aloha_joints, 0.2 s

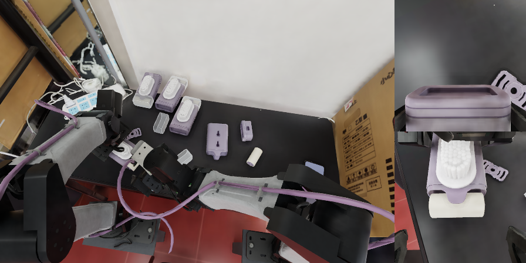R joints 69 99 46 16 4 2, 170 186 106, 34 72 -60, 90 -43 0, 87. L joints 9 78 39 -37 -20 -53, 238 328 79, 18 38 -91, 90 -43 -1, 72. Camera -12 6 717, 45 6 -89, 13 -99 0
[0.162, 1.359, 0.680, -0.638, -0.353, -0.921, 0.80, 1.207, 1.728, 0.804, 0.276, 0.063, 0.043, 0.98]

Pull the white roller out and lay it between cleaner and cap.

[0.162, 1.359, 0.680, -0.638, -0.353, -0.921, 0.35, 1.207, 1.728, 0.803, 0.293, 0.065, 0.044, 0.98]
